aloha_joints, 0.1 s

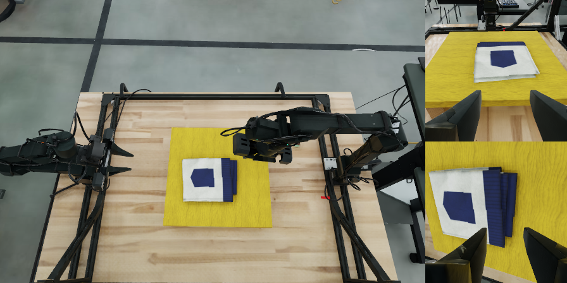R joints 0 90 91 -66 0 91, -1 -99 248, 1 41 -91, -2 -91 -41, 31. L joints -3 2 25 -42 -1 -1, -9 281 229, -4 -95 -32, -100 4 0, 41. Camera -306 15 1041, 41 0 -91, 0 -100 0
[-0.055, 0.039, 0.441, -0.734, -0.018, -0.010, 0.51, -0.004, 1.575, 1.587, -1.158, 0.008, 1.596, 0.39]

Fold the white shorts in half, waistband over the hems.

[-0.055, 0.039, 0.441, -0.734, -0.018, -0.010, 0.51, -0.003, 1.389, 1.504, -1.160, 0.009, 1.601, 0.40]
